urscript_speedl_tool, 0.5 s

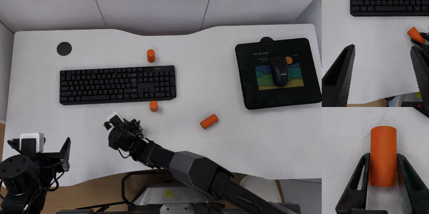R -148 926 136, -44 70 56, 78 0 62, 28. L -278 685 52, -1 68 73, 100 0 2, 59. Camera 945, 0 98 21, 100 0 0

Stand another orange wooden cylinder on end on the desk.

speedl(in_tool([0.051, 0.111, -0.141, -0.27, -0.27, -0.64]), a=5) # right
rq_move(217) # right
speedl(in_tool([0.000, 0.000, 0.000, 0.00, 0.00, 0.00]), a=5) # left
rq_move(89) # left
